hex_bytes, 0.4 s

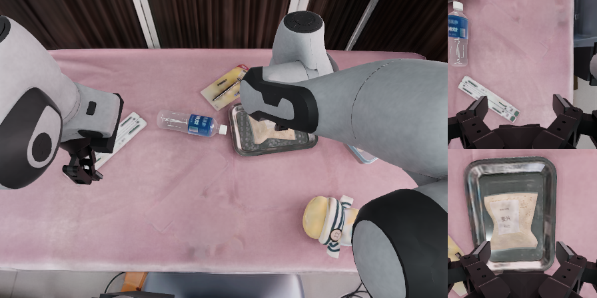R 133 741 428, -1 100 0, 8 0 -100, 85. L -248 555 233, 1 100 2, -7 2 -100, 85. Camera 868, -1 92 40, 100 2 0

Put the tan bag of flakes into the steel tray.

done
